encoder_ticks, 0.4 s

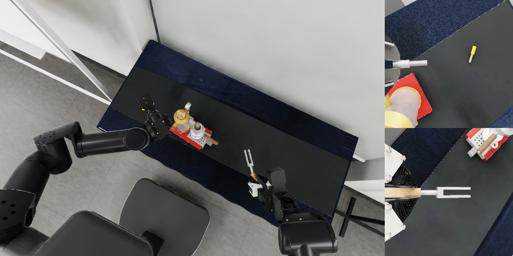R joints -7 -66 17 -118 -51 66 14, 418 -306 165, 31 25 -92, 61 -79 -1, 18. L joints -37 32 -65 -98 119 -23 90, 442 165 175, 16 19 -97, 84 -55 3, 12. Camera 273 -83 1174, 22 12 -97, 45 -89 -1
1968,1293,2240,702,1463,2798,2203,18,1624,2416,1303,938,3398,1786,3068,12

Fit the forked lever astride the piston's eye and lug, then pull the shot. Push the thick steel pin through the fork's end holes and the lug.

1811,1293,2393,673,1600,2792,2366,0,1549,2458,1219,881,3455,1862,3042,0
